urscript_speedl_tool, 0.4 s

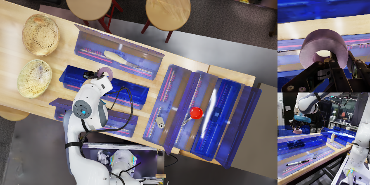R -200 962 -55, 0 94 33, -92 -12 36, 23. Camera 1101, 0 99 -16, 100 0 0

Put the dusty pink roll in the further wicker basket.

speedl(in_tool([0.000, 0.117, 0.011, -0.10, -0.01, -0.17]), a=5)
rq_move(255)
